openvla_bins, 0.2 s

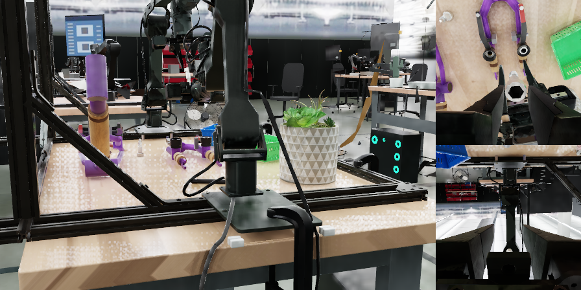R -75 -137 1312, -37 7 93, -93 4 -37, 32. L -89 -231 1332, 12 99 -13, 99 -10 14, 20. Camera 269, 0 -98 -17

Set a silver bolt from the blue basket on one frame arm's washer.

128 128 128 128 128 128 103 113 140 117 129 139 128 0
